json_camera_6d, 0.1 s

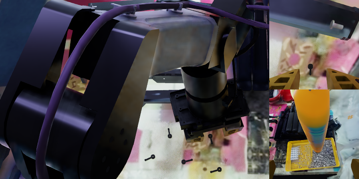R 322 -23 442, 20 -37 91, 98 1 -21, 93. L 119 64 786, 19 54 82, 97 -23 -7, 29. Camera 714, -18 -56 -81
{"right": {"position": [0.322, -0.023, 0.442], "rotation": [-0.069, -0.929, -0.363, 0.978, 0.008, -0.207], "gripper": 0.093}, "left": {"position": [0.119, 0.064, 0.786], "rotation": [-0.154, -0.810, 0.566, 0.970, -0.233, -0.070], "gripper": 0.029}}

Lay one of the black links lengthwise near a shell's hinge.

{"right": {"position": [0.322, -0.023, 0.442], "rotation": [-0.070, -0.929, -0.363, 0.978, 0.007, -0.207], "gripper": 0.093}, "left": {"position": [0.119, 0.073, 0.793], "rotation": [-0.149, -0.795, 0.588, 0.974, -0.220, -0.051], "gripper": 0.030}}
